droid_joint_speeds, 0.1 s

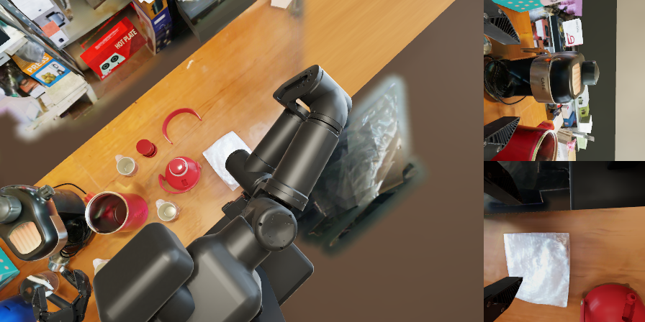R joints 72 -109 -20 -164 -67 73 -47, 137 -290 68, 29 -7 -96, 96 4 29, 108. L joints 67 13 33 -138 29 -4 -26, 273 337 196, 94 -25 -24, -26 -97 -1, 108. Camera 59 -192 1108, 12 -12 -99, -65 -76 1

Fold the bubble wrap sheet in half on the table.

[-0.84, 0.06, 0.96, -0.02, 1.21, -0.27, 1.37, 0.13, 0.00, 0.00, 0.00, 0.00, 0.00, 0.00, 0.00, 0.00]
